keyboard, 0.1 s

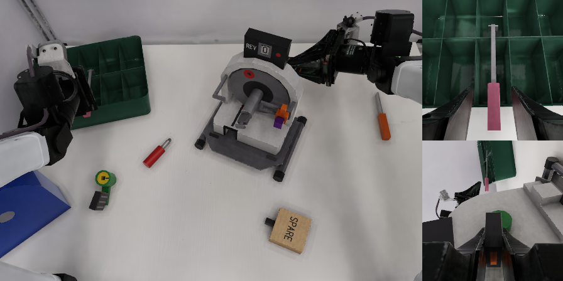R 149 523 487, -86 26 43, 24 97 -11, 16. L -341 564 466, -18 37 91, 98 0 20, 42. Camera 703, -5 86 50, 100 5 0

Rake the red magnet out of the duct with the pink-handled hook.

R> x12 L> f2
